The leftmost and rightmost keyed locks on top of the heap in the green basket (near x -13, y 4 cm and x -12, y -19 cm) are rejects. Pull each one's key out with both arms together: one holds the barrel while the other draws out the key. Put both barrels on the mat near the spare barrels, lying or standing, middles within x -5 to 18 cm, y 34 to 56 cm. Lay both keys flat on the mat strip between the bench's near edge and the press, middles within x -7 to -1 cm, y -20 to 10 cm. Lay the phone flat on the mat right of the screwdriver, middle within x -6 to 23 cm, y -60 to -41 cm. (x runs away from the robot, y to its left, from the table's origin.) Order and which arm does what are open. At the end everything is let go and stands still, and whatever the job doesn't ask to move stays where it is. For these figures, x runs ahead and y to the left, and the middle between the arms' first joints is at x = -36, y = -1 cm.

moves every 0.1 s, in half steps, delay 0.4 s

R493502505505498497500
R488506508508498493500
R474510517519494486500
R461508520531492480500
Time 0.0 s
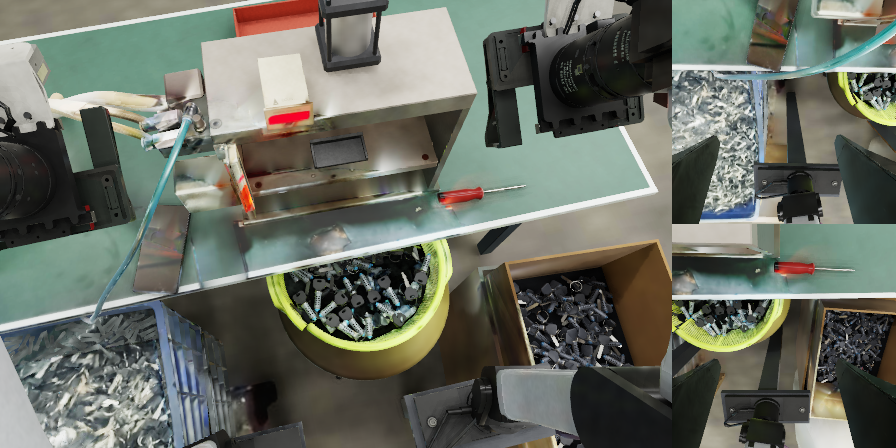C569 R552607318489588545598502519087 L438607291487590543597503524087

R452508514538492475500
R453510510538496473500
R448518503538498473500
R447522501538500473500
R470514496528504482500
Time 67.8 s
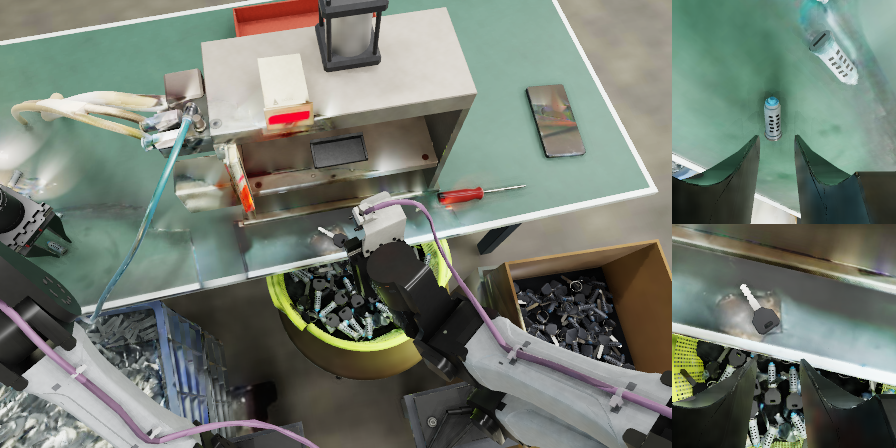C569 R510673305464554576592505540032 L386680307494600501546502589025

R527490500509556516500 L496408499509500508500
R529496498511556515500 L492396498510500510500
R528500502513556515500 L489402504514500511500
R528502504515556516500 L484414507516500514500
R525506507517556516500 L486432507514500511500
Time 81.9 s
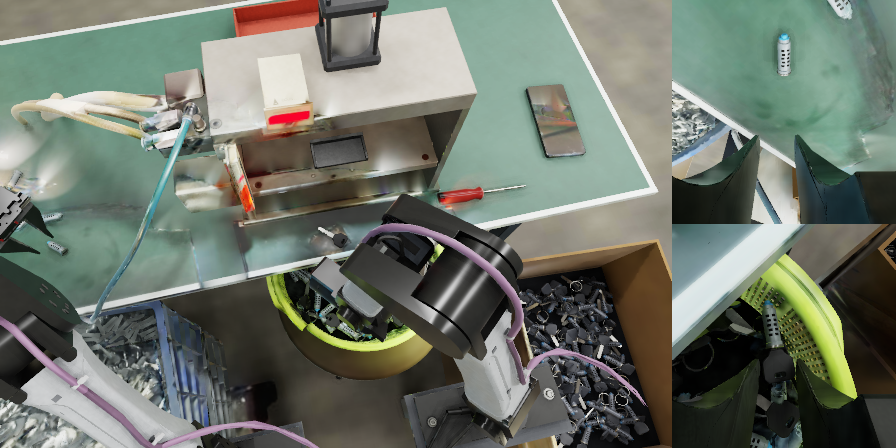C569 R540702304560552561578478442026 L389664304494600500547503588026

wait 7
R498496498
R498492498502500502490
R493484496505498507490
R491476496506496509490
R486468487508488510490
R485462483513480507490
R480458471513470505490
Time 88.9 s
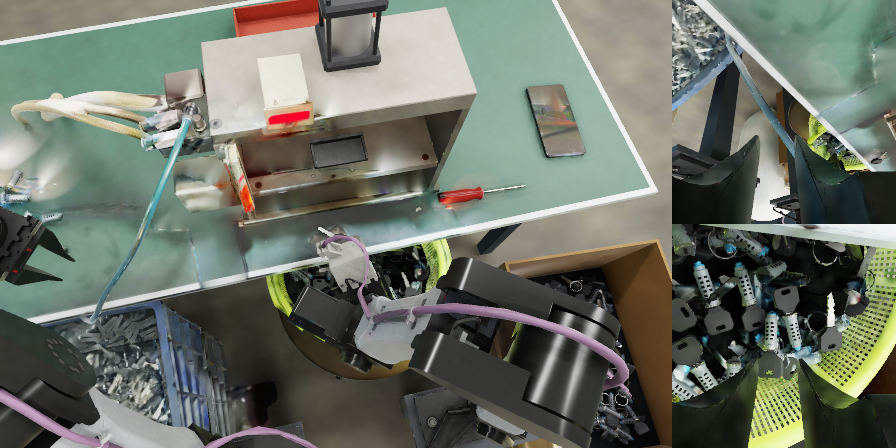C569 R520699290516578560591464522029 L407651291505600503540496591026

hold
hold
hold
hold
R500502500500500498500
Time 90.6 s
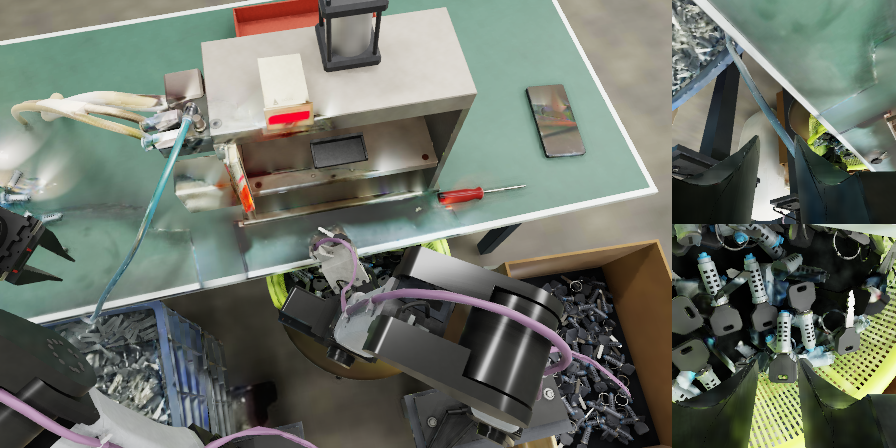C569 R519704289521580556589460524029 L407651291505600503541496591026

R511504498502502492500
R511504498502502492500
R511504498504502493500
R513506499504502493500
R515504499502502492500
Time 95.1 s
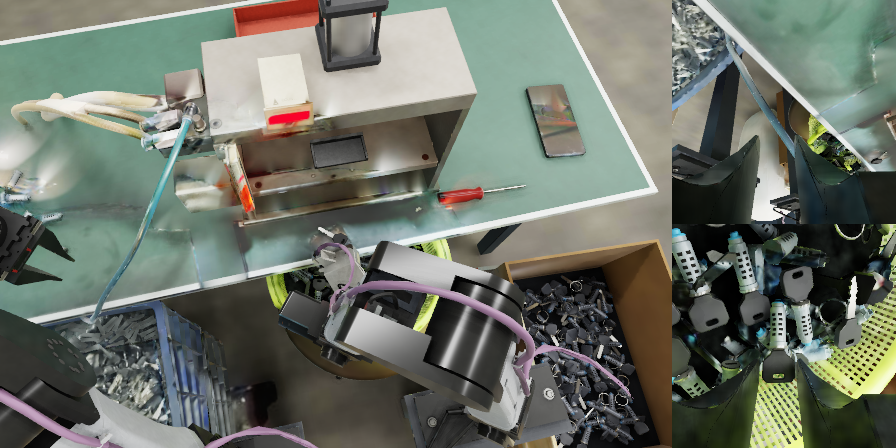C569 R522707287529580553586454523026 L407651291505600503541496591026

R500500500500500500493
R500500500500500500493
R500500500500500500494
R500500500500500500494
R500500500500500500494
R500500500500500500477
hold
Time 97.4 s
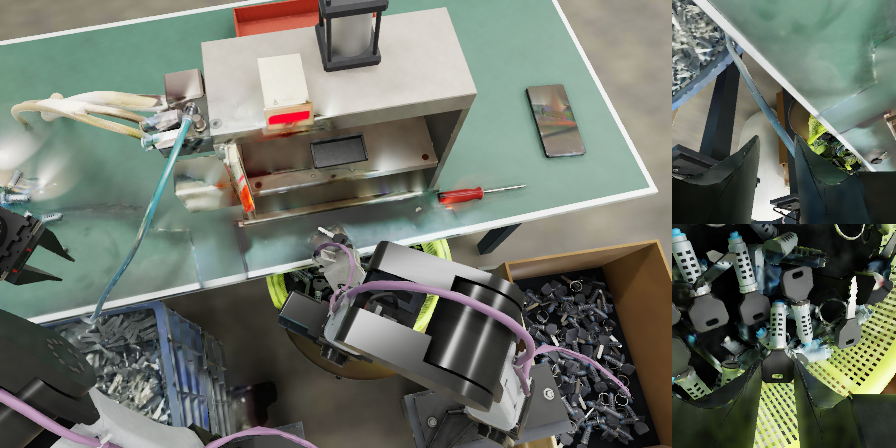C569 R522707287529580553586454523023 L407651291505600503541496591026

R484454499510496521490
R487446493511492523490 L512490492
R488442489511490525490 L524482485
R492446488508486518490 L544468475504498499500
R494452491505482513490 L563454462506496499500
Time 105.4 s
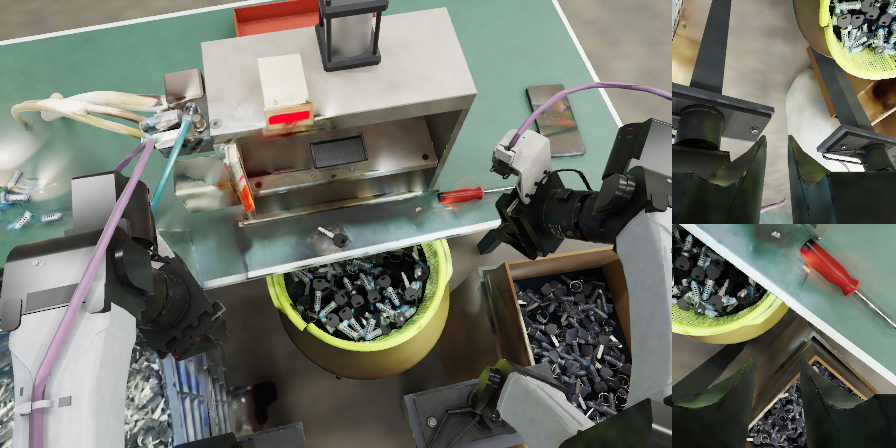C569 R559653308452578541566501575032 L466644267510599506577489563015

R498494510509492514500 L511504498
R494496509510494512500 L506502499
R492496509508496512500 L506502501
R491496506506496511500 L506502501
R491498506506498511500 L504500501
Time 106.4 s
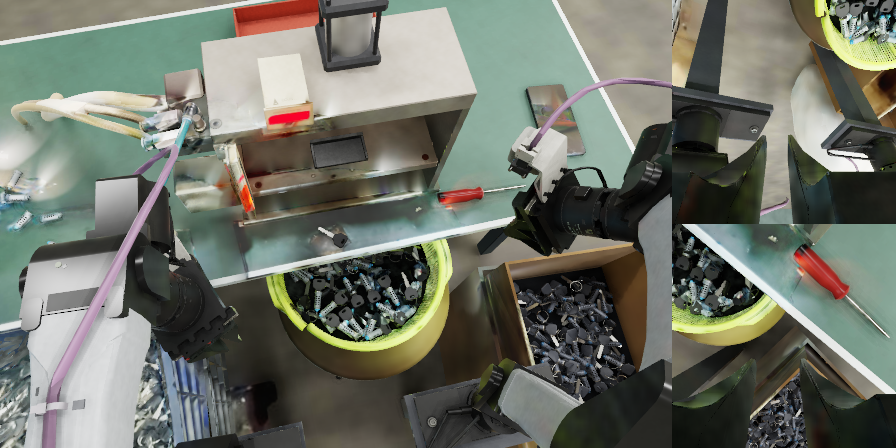C569 R562652309447574541562501578032 L469645266511599505580488559015

hold
hold
hold
hold
hold
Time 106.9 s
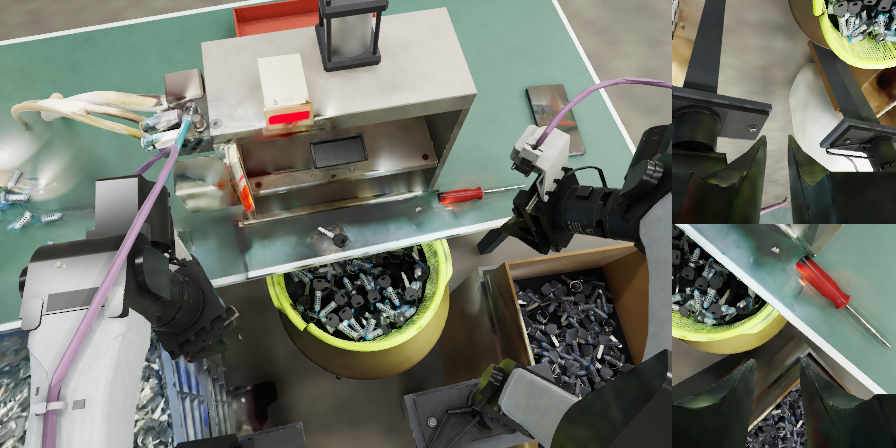C569 R561652310443571542561502579032 L469645266512599505580487559015

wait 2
L507502497502504500500
L511504496502510500500
L524508491504524501500
L535512487506536499500
L541518490508544500500
L542520493509548498500
L544524497507552497500
L543526501507552497500
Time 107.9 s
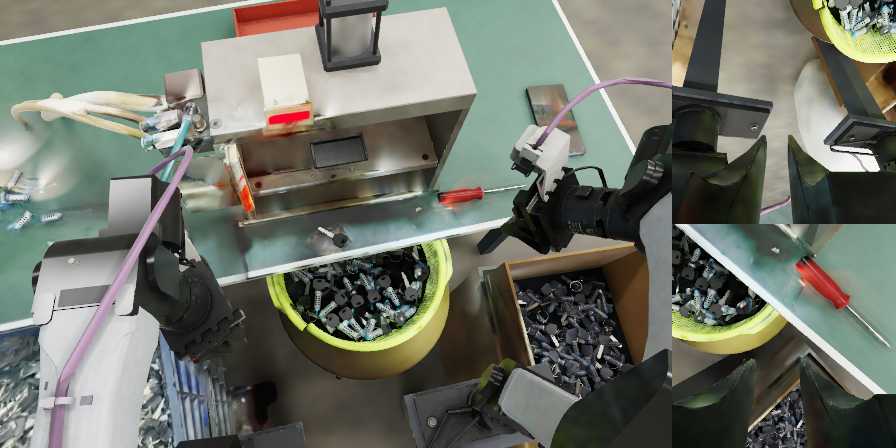C569 R561652310443571542561502579032 L471646265513599504584487553015

L541532509505554497500
L540536513503554497500
L543540519501554496500
L546542522503554497500
L549544527502556498500
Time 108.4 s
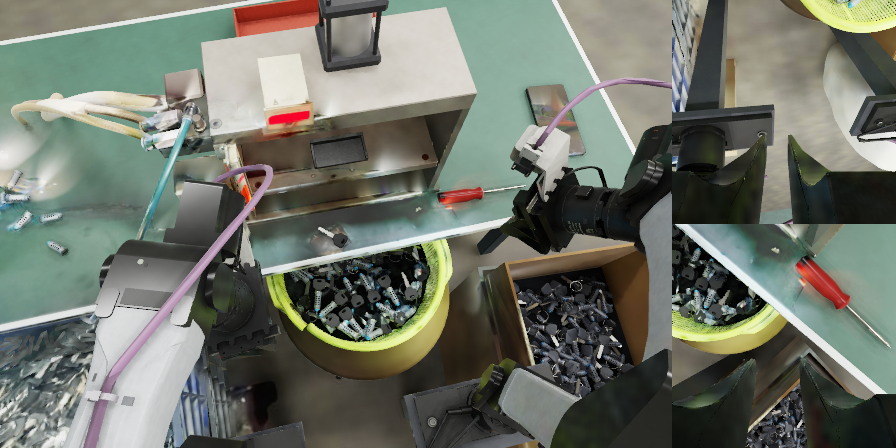C569 R561652310443571542561502579032 L480650265515599504596484524015

L549544529502556498500
L553546532502556498500
L555544538507556497500
L562542544509556498500
L564540544511556496500
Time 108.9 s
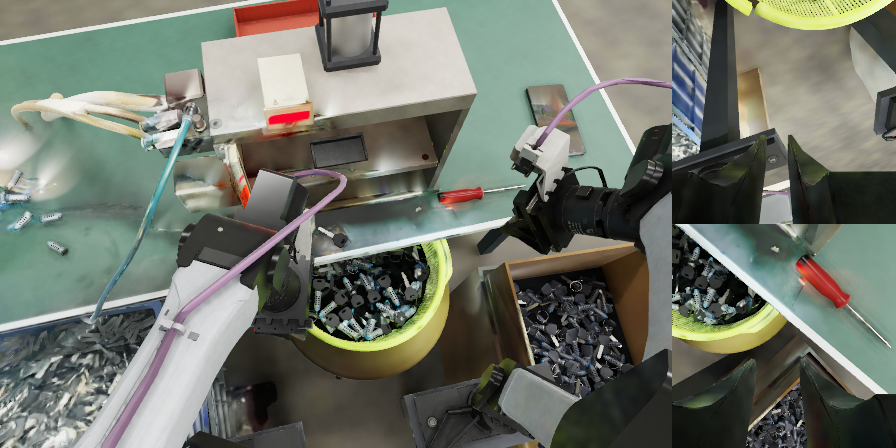C569 R561652310444571542561502579032 L489659270517599499598483490015

L567544541511554496500
L566546537511554498500
L547528528509540498500
L546530526511540498500
L553536532513544499500
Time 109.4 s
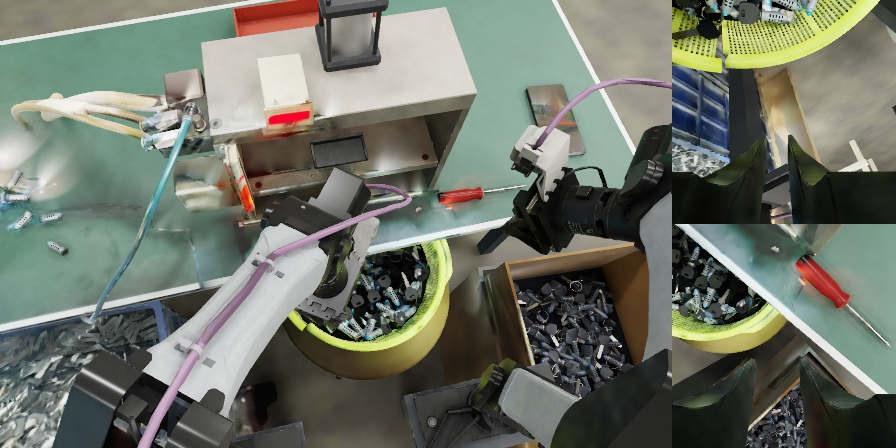C569 R561652310444571542561502579032 L500671276515599493589483457015

L545530528513536499500
L541538521510538500500
L546544524512542501500
L538536522510536502500
L534540515510532502500
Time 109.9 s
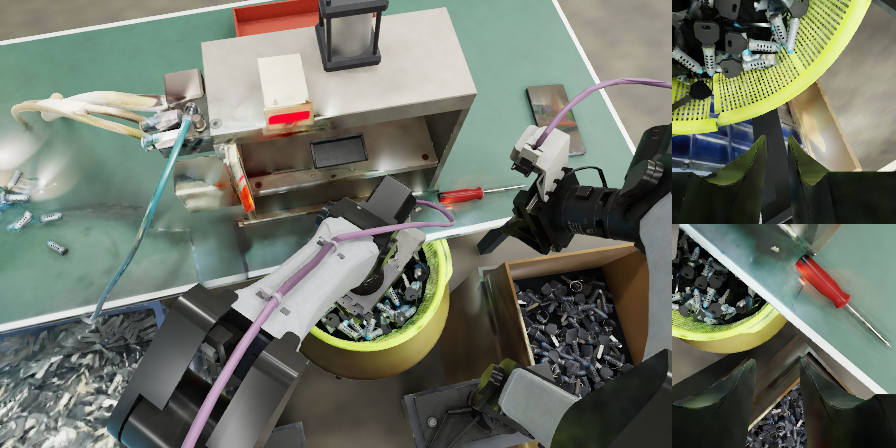C569 R561652310444571542561502579032 L510680279514599491574484435015

L533544519512530501500
L527534516510524500500
L517536506508518502500
L514534509508512500500
L508532502506508501500
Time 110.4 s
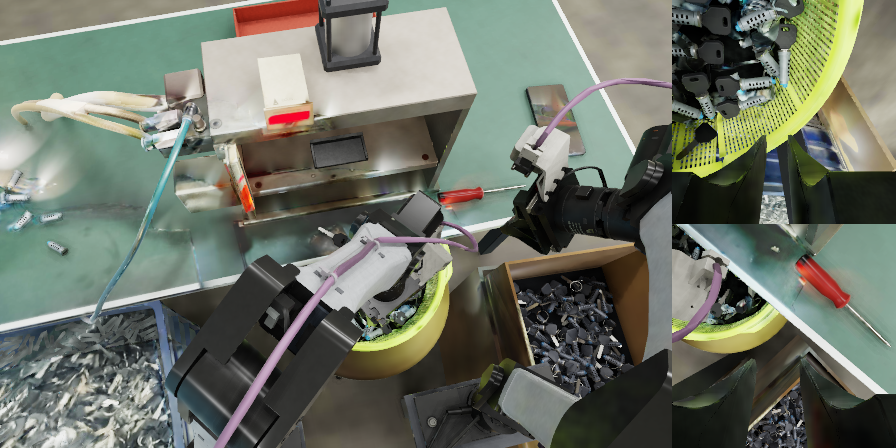C569 R561652310444571542561502579032 L516690280512599491559486421015

L498534491501506504500
L496532491501506504500
L498532491501504504500
L496524491501504504500
L496522491501504504500
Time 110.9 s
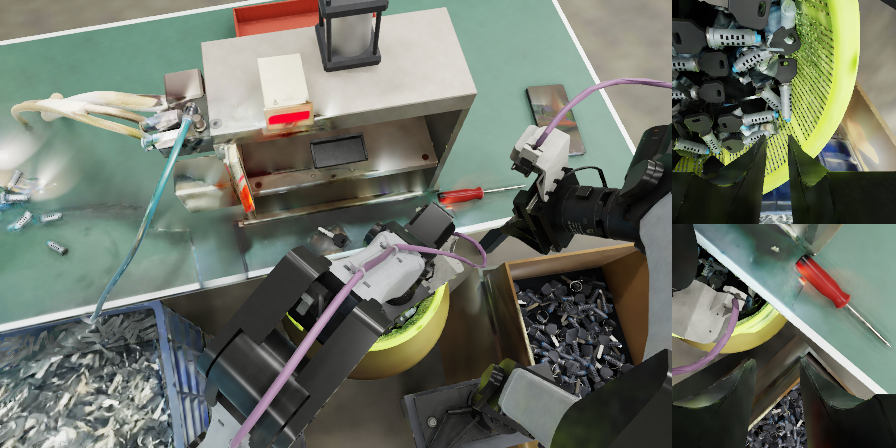C569 R561652310444571542561502579032 L519696281512599494553488416015

L495522493
L497526493
L495522493
L495520495499502506500
L495518495499502506500
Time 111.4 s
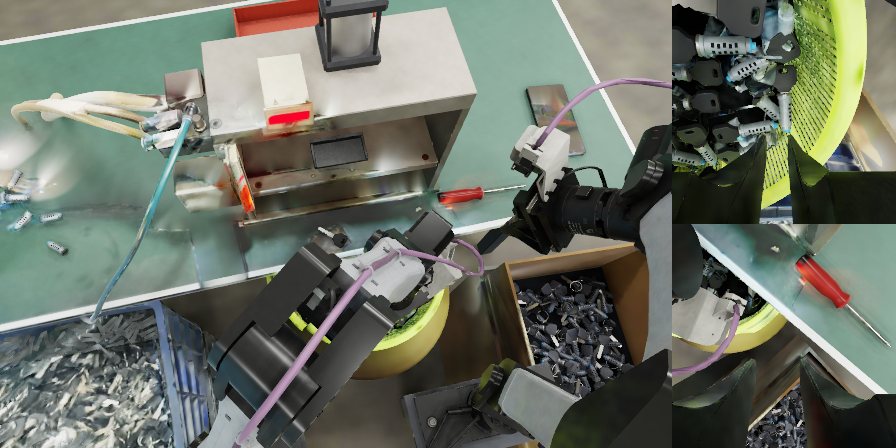C569 R561652310444571541561502579032 L520700280512599494552489415015

L497516497
L500510500
L502506502
L502506502
L502506502
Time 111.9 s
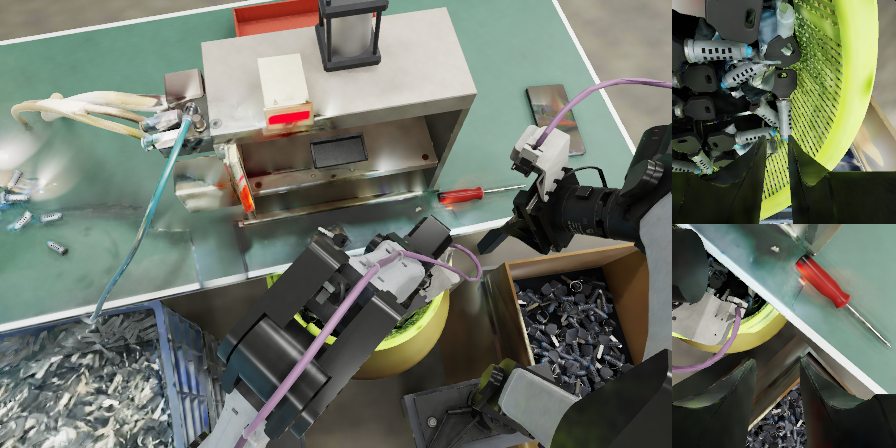C569 R561652310444571541561502579032 L519703279510599492552488415015

L503504503
L503502503
L503500503
L503500505
hold
L502502502
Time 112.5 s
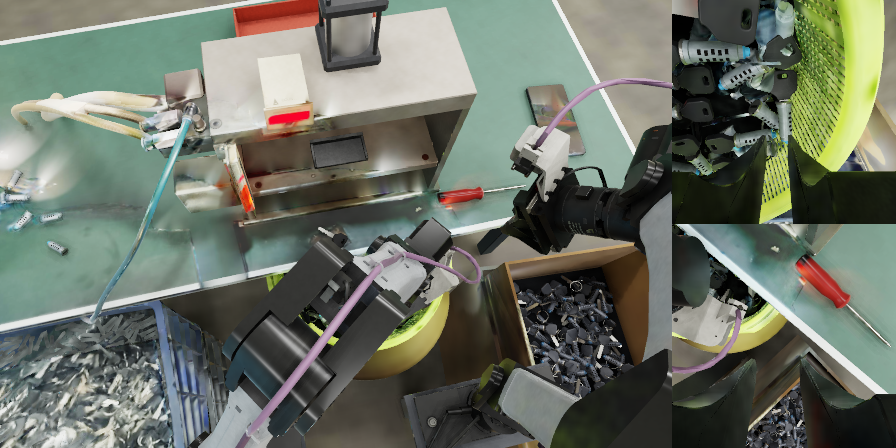C569 R561652310444571541561502579032 L519704279509599492551489415015

L504502501
L504504499498500500500
L505508497
L507510497498500502500
L509510496498500502500
L511508498
L510508500498498502500
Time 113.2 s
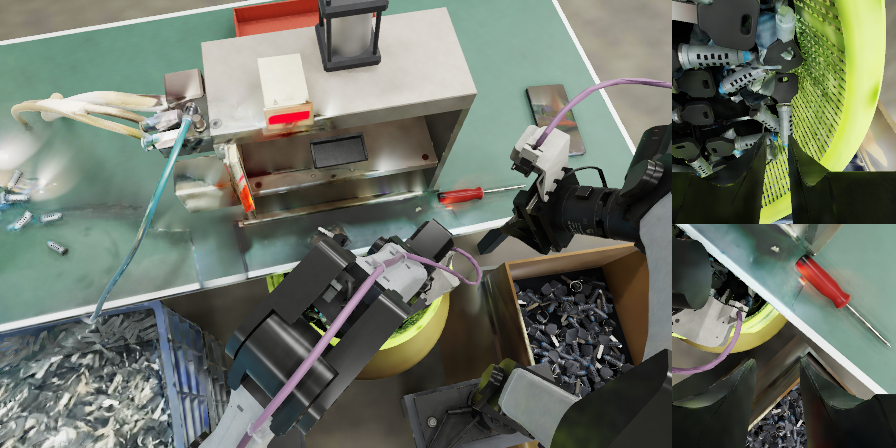C569 R561652310444571541561502579032 L519705279508599493551489415015

L508508502
L508506502
L504506499498498502500
L504506499
L502506498
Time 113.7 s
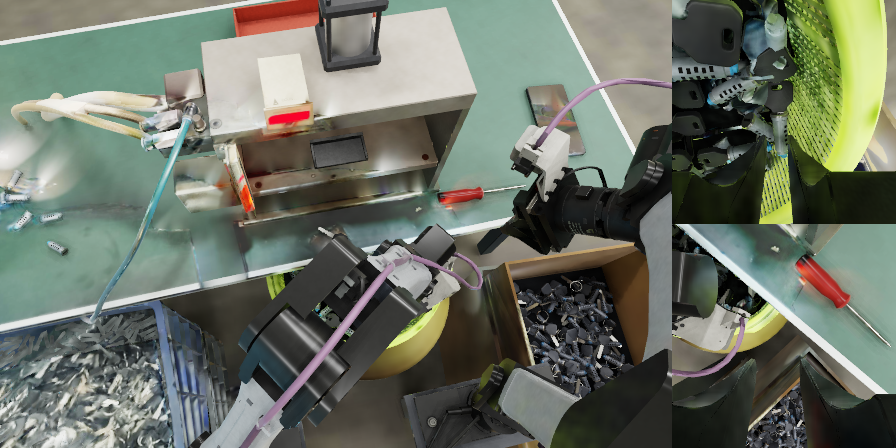C569 R561652310444571541561502579032 L519708278507599491550489414015

L502504498498498502500
L502504498
L502504498
L502504498
L502504498
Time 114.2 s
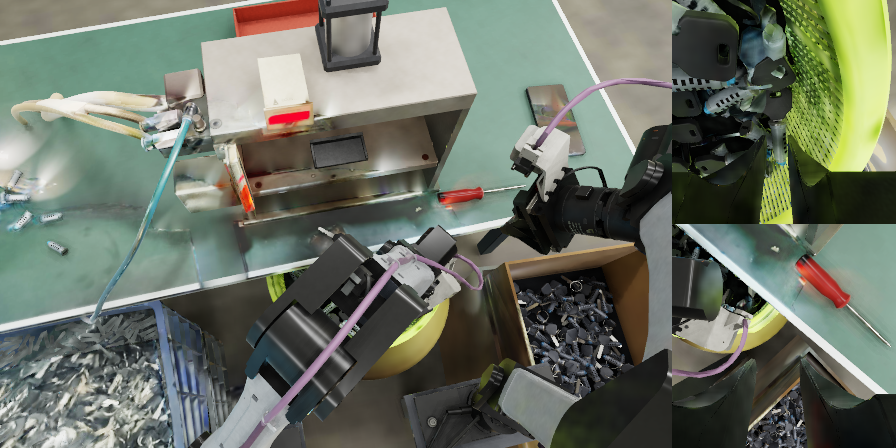C569 R561652310444571541561502579032 L520709278506599490550488414015

L502504498
L502504498
hold
hold
L502496500
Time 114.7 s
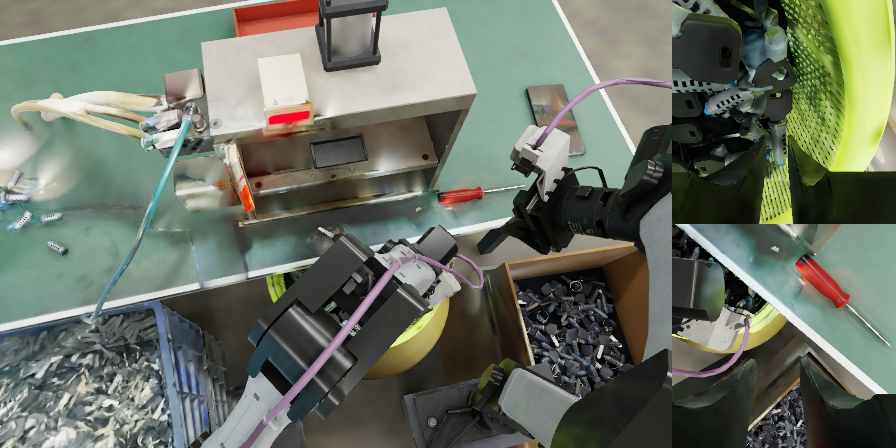C569 R561652310444571541561502579032 L520709278505599489551488415015

L502496500
L502496500
L502496500
L502496500
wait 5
L498498500
hold
L494498499500502500500
L491500496
L487500495500504500500
L483500494
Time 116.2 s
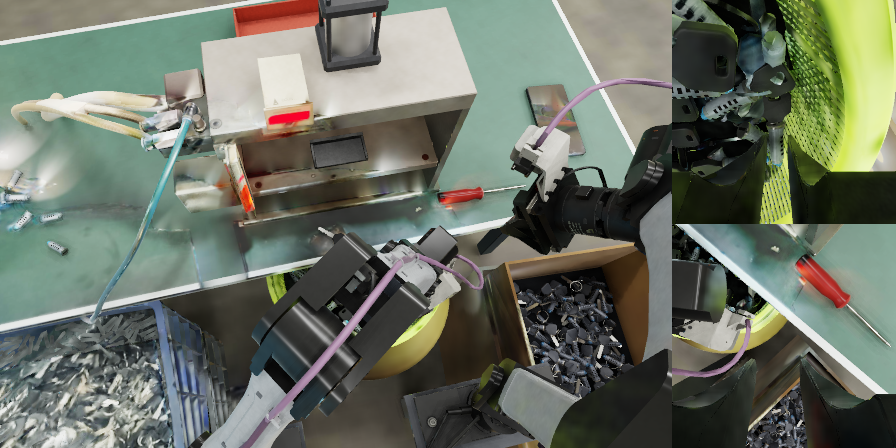C569 R561652310444571541561502579032 L520710277505599489551488415015

L479500491500506502500
L478502489499506504500
L478502489499506504500
L476502489499506504500
L476502489499504504500
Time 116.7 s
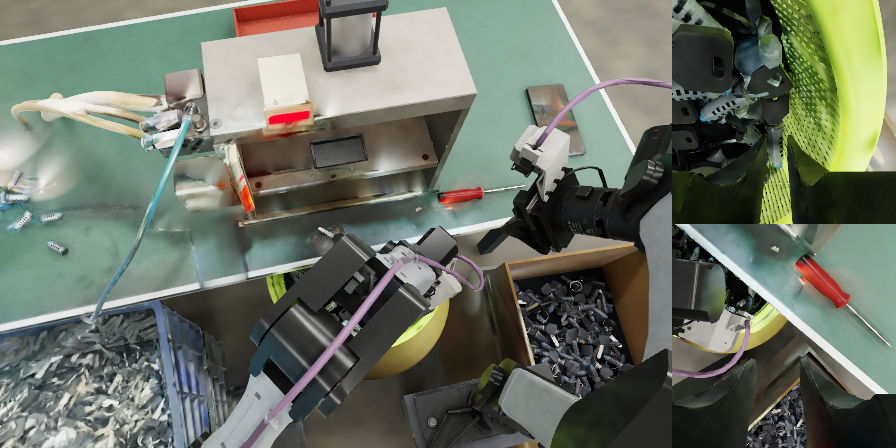C569 R561652310444571541561502579032 L521710277507599489550487415015

L478502487497504505500
L478502487497502505500
L478502489497502505500
L478502487497502505500
L482504490497500505500
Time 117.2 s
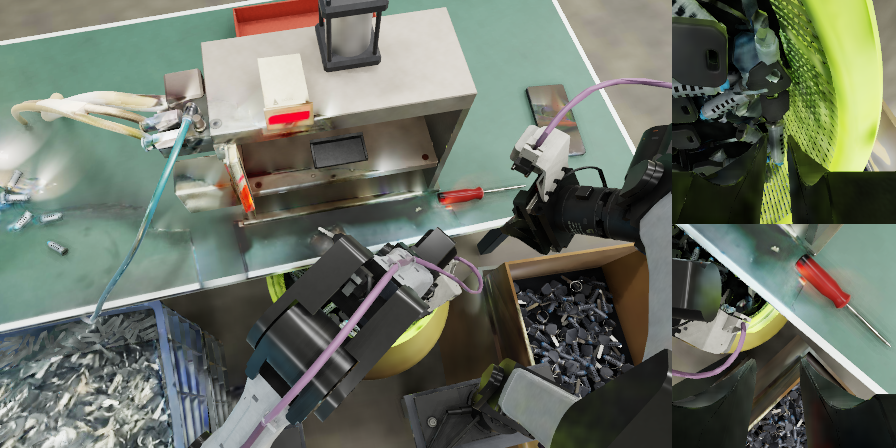C569 R561652310444571541561502579032 L520710277508599490548488413015

L485504493
L487506493
L489506494
L491506494
L495504493
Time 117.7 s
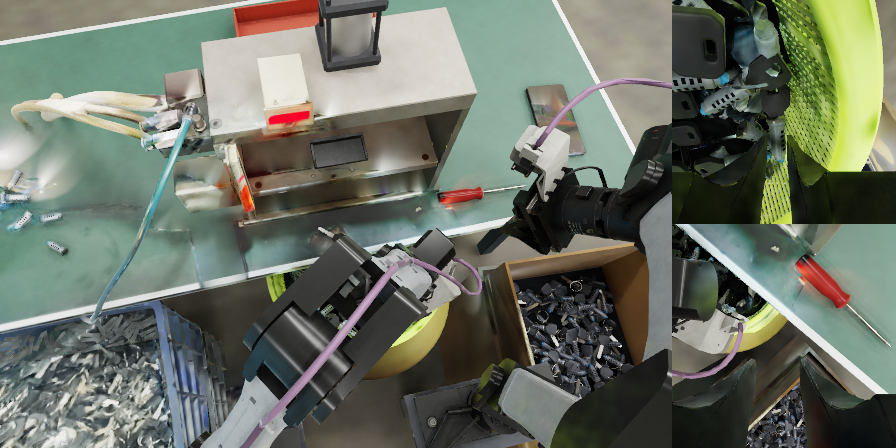C569 R561652310444571541561502579032 L519710277507599491547488413014

L497504493
L499504494
L499504494
L501504494
L501504494
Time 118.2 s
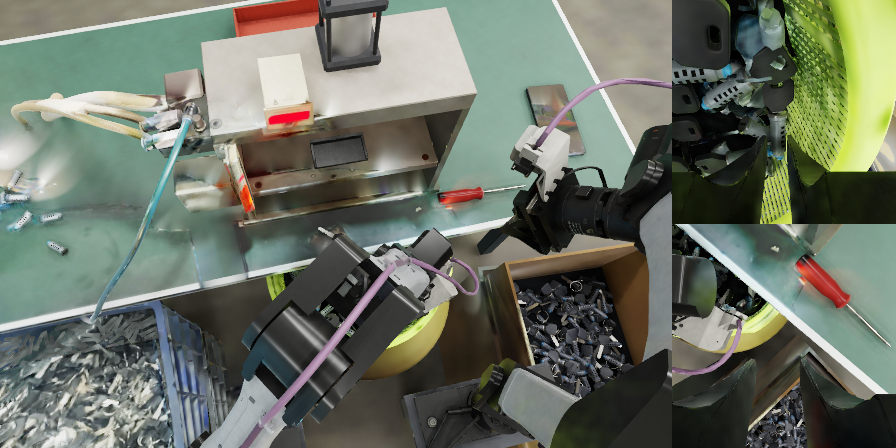C569 R561652310444571541561502579032 L518710277506599490548489413014

L501504496
L501504496
L501504496
L501504496
L501502496
hold
L505500497
L505500497
L505502497
L504502499
L502502498
L504504499
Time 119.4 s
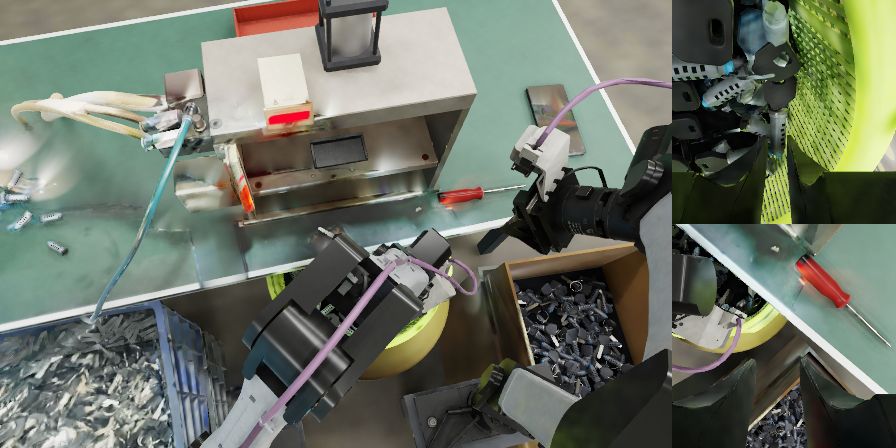C569 R561652310444571541561502579032 L517710277505599490548489413014

L502506498
L502506498
L502508498
L504504499
L504504499
L504504499
L504504499
L504502499
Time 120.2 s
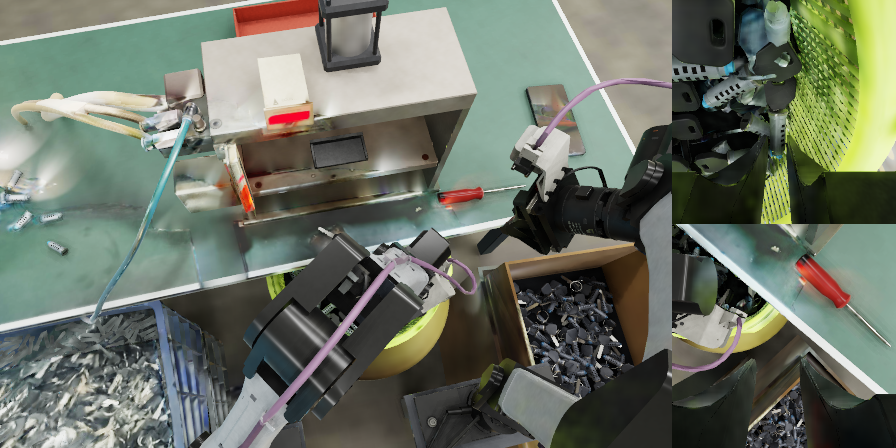C569 R561652310444571541561502579032 L517710277505599490548489413014

L504502499500502498486
L504502499500502498486
L504500501500502498490
L504502501500500498490
L504500501500500498490
L502502498
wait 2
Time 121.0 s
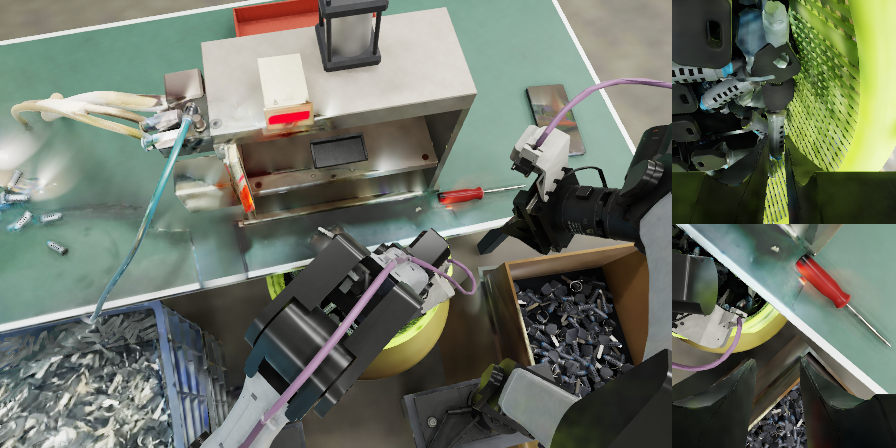C569 R561652310444571541561502579032 L517711277505599489548488413011

hold
hold
hold
hold
hold
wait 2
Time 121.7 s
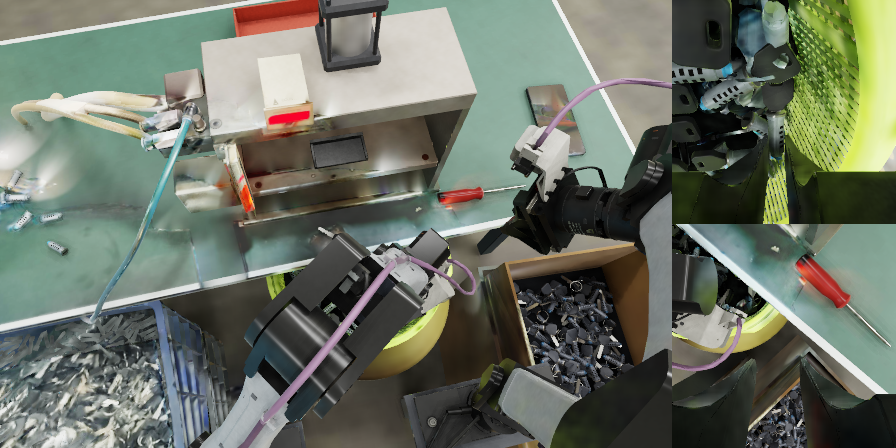C569 R561652310444571541561502579032 L517711277505599489548488413011

hold
hold
hold
hold
hold
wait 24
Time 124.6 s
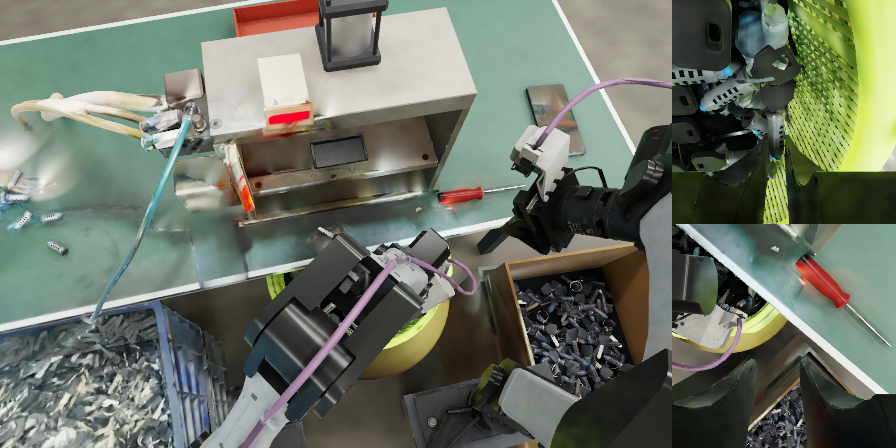C569 R561652310444571541561502579032 L517711277505599489548488413011

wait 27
L498500500
L498500500
L496498499
L492496498
L492494498
L490490498500498500490
L490486500500496498490
L488482499
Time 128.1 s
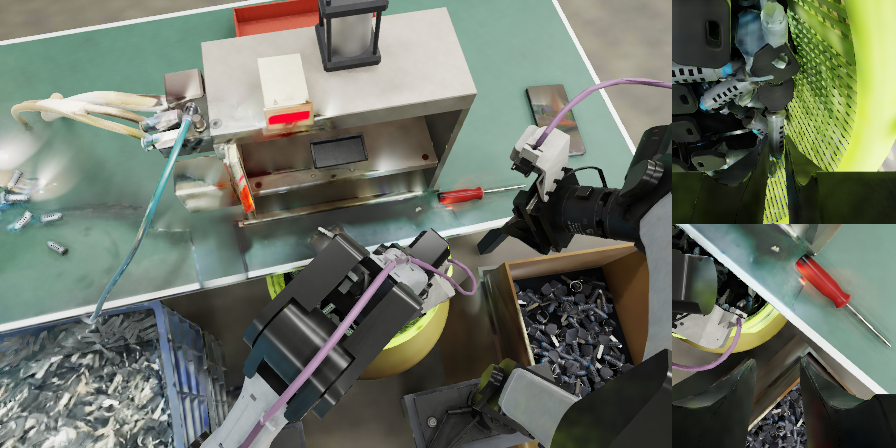C569 R561652310444571541561503579032 L517711277506599489548488413011

L489476502503496497490
L487472503503494497490
L487466503503494497490
L485462505502494498490
L485464505504494499490
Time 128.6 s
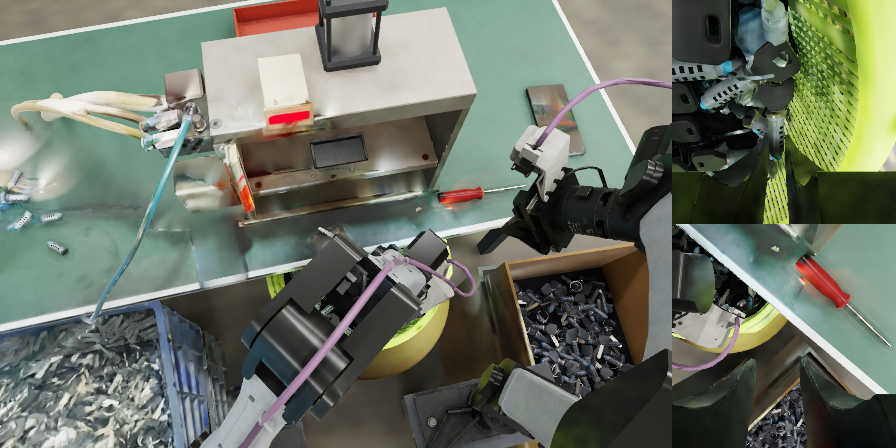C569 R561652310444571541561503579032 L517711277507599490548488413011

L485466505504494499490
L485468505504494501490
L484472507502494502490
L485476505502494502490
L485478505502494502490
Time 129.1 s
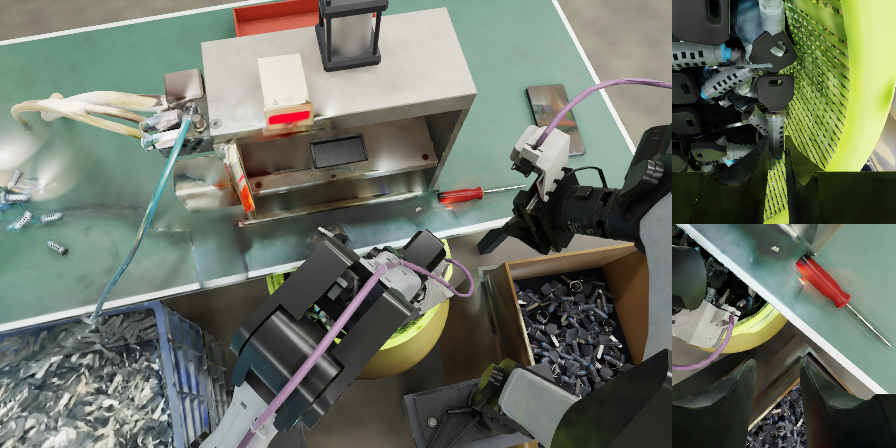C569 R561652310444571541561503579032 L517709276509599492548488413011

L485478505502494502490
L485478505502494502490
L489482504
L491484506
L496488507
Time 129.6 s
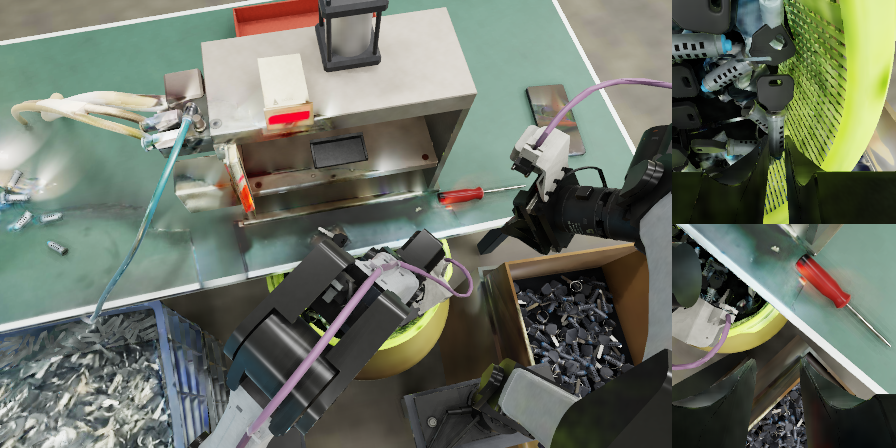C569 R561652310444571541561503579032 L516708276510599492548488413011

L502492509
L504492509
L504492509
L504492509
L506494509
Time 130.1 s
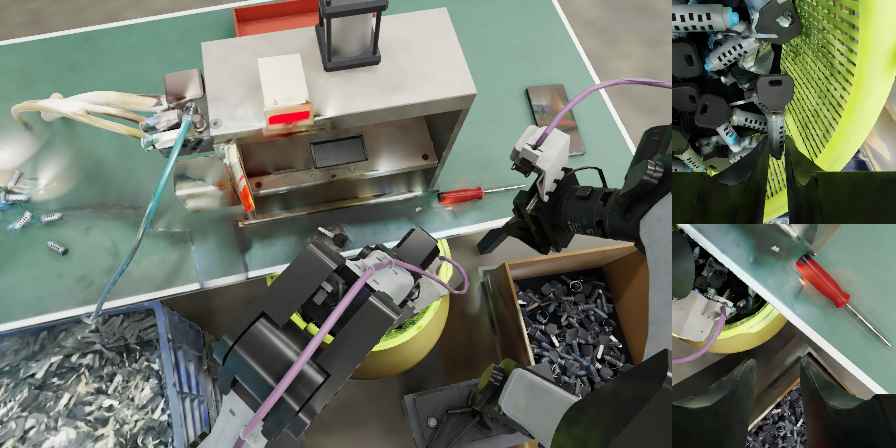C569 R561652310444571541561503579032 L514706276508599491550488414011

L507496508
L507496508
L507496508
L507498508
L505498507
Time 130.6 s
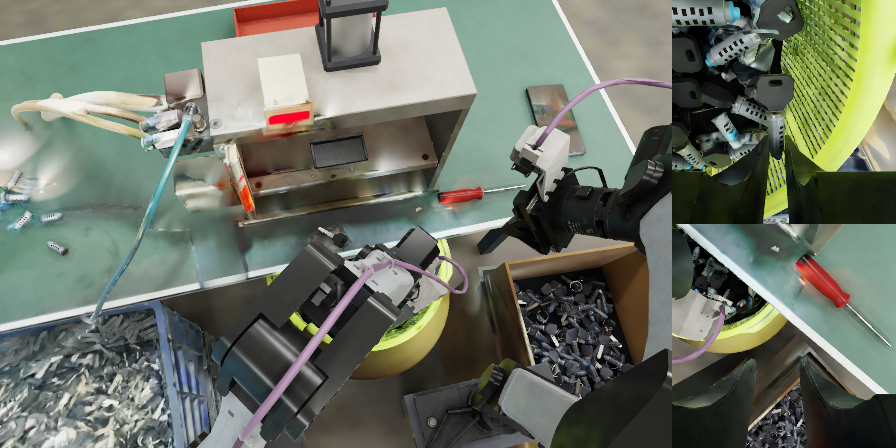C569 R561652310444571541561503579032 L514706276508599491550488414011

L505498507
L505498507
L505498507
L503500507
L503500507
L501498504
L501500504
L501500504
L501500504
L501498504
L501498504
L501500504
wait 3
L501496504
L501494504
L501486506505500497490
L500478510507500495490
L496468509509498494490
L491468504509498496490
L482468500508498493490
L478468499506498493490
